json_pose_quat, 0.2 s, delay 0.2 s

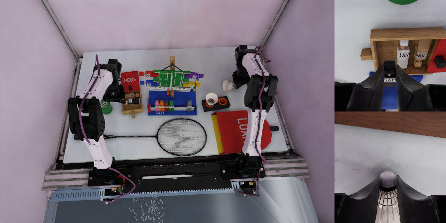R 472 -375 23, 3 -34 -94, -99 -10 0, 23. L 360 257 92, 4 14 -99, 99 9 5, 16. Camera -184 38 978, 47 -1 -88, -4 -100 -2
{"right": {"position": [0.472, -0.375, 0.023], "rotation": [0.118, 0.732, -0.659, 0.129], "gripper": 0.023}, "left": {"position": [0.360, 0.257, 0.092], "rotation": [0.033, -0.670, -0.738, -0.065], "gripper": 0.016}}

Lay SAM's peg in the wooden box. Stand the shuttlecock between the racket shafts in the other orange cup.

{"right": {"position": [0.474, -0.376, 0.025], "gripper": 0.016}, "left": {"position": [0.356, 0.252, 0.075], "rotation": [0.036, -0.666, -0.744, -0.037], "gripper": 0.000}}
